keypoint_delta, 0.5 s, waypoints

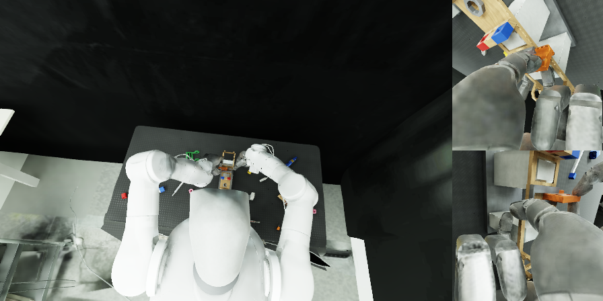R 73 1156 436, -52 74 -43, -36 -65 -67, 3, tips -36 -91 189, -34 -98 189, -21 -77 97, -3 -80 91, 17 -87 79. L -4 1123 424, 27 96 -5, -4 6 100, 5, tips -38 94 188, -39 105 189, -20 80 100, 0 82 92, 19 85 84. Camera 1242, 2 90 43, 100 -2 0

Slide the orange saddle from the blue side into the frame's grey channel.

R500500500501503503498497497m500500500 L508500500503500494502500503t500500500i500500500
